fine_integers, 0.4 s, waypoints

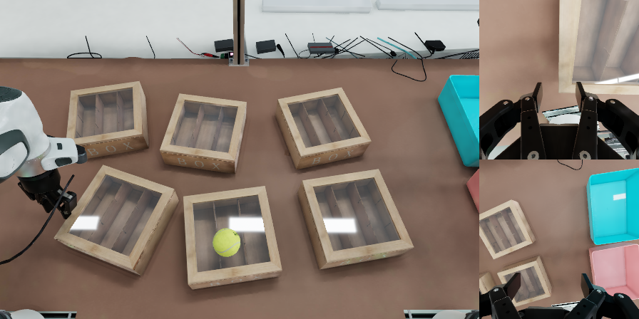R 555 -541 472, -4 1 -100, -19 -98 0, 88. L 287 459 135, -24 11 -96, -33 -94 -2, 49. Camera -4 1 881, 51 0 -86, 0 -100 0
55473,-54122,47157,-31248,2917,639,8840,28740,45904,13513,-30057,5047,4019,4868

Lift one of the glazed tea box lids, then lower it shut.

55473,-54123,47158,-31248,2917,639,8840,28046,45242,11674,-30205,5185,4186,4953
